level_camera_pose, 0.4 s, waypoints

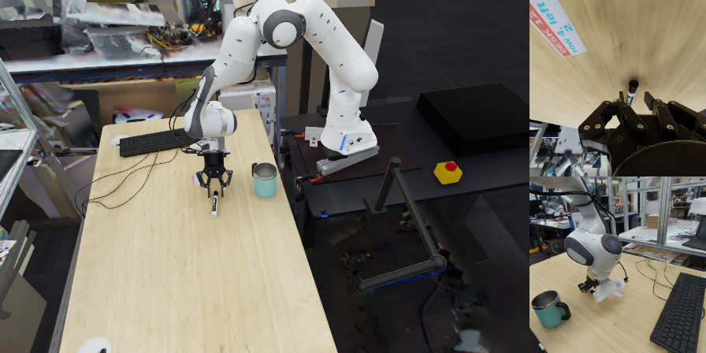R -185 1024 913, 4 79 -61, 100 -3 3, 46. Camera 1050, 0 71 70, 100 0 0
R454756478504579439600497503046

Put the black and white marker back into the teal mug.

R453759478502579438600499503046
